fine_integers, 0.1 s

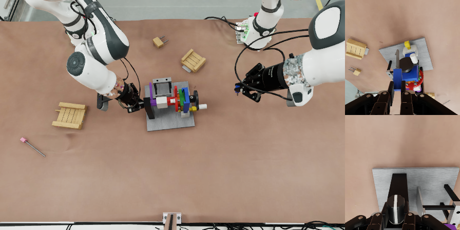R 494 -131 171, -4 34 -94, -99 -11 0, 27. L 508 256 347, -23 -51 -83, 96 -26 -10, 15. Camera 827 30 932, -34 -2 -94, 0 100 -2
49373,-13087,17094,-21460,19250,3824,2673,50843,25610,34733,21748,17148,-7506,1493

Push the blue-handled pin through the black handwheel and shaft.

49368,-13104,17093,-21460,19267,3846,0,49599,21521,34608,21375,16037,-7790,41
